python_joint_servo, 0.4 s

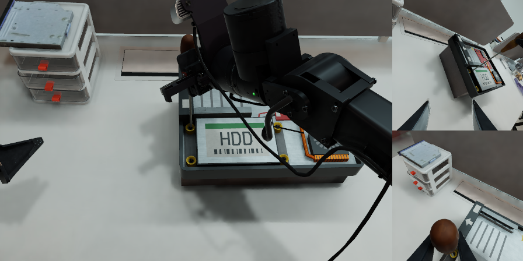R joints 38 94 90 -25 3 0, 403 -1 295, 71 50 -50, 58 -81 1, 23. L joints 16 53 34 -8 54 -21, 297 240 213, 71 -64 -29, -31 -65 69, 44. Camera -11 -3 701, 57 -1 -82, 0 -100 2
right.servo_j([0.666, 1.637, 1.569, -0.431, 0.052, 0.007])
right.gripper.move(0.023)
left.servo_j([0.273, 0.928, 0.591, -0.145, 0.950, -0.372])
left.gripper.move(0.044)

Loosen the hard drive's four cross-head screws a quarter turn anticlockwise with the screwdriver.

right.servo_j([0.653, 1.632, 1.486, -0.346, 0.034, 0.005])
right.gripper.move(0.000)
